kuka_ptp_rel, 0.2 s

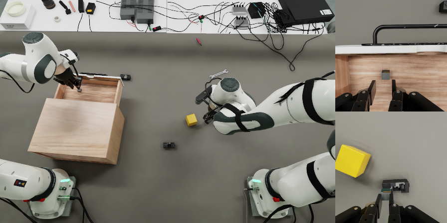R joints 26 3 12 -152 -3 155 0, 334 -258 83, 2 0 -100, 67 -74 1, 16. L joints -12 -4 3 -142 0 139 -4, 462 449 176, 0 -1 -100, -8 -100 1, 30. Camera -54 -17 1074, 39 -1 -92, 0 -100 1

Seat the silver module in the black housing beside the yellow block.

R: PTP_REL {A1 -0.40, A2 0.39, A3 -0.59, A4 0.06, A5 -0.37, A6 0.32, A7 -1.00}
R: GRIP(0.4)
L: GRIP(30.9)
